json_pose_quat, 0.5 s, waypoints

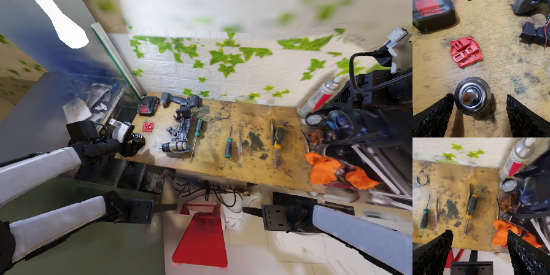R 275 -359 296, 44 0 -90, -3 -100 -1, 71. L 277 324 36, 59 -33 -73, -45 -89 4, 67. Camera 34 -15 561, 45 5 -89, 4 -100 -3
{"right": {"position": [0.275, -0.359, 0.296], "rotation": [0.002, -0.974, 0.017, -0.224], "gripper": 0.071}, "left": {"position": [0.277, 0.324, 0.036], "rotation": [0.101, 0.906, -0.211, 0.351], "gripper": 0.067}}

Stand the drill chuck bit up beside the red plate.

{"right": {"position": [0.274, -0.359, 0.296], "gripper": 0.070}, "left": {"position": [0.252, 0.302, 0.166], "rotation": [0.045, 0.933, -0.107, 0.342], "gripper": 0.068}}
